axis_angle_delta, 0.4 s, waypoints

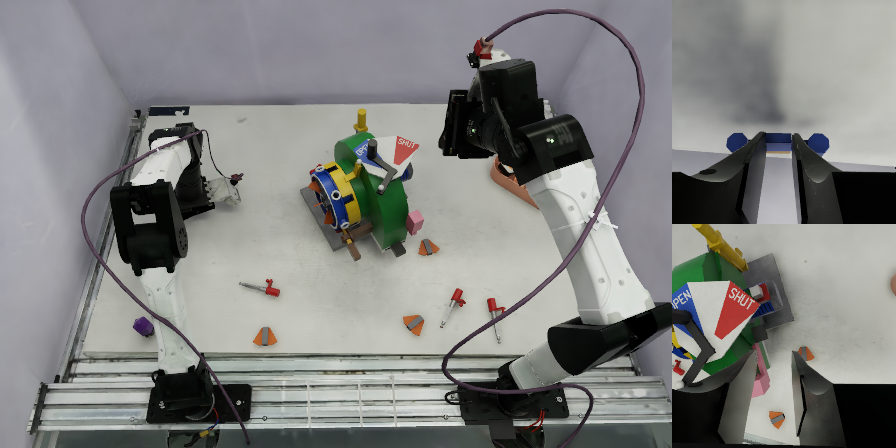R 364 -170 351, 76 20 -61, 12 -98 -17, 29. L 415 411 30, -8 20 -98, -94 -33 1, 21. Camera -165 18 971, 51 2 -86, -1 -100 -2

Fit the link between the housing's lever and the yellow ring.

right gripper: 2.9
left position: 0.2 0.0 0.8; rotation: -0.01 -1.00 0.00 1.2; gripper: 0.0
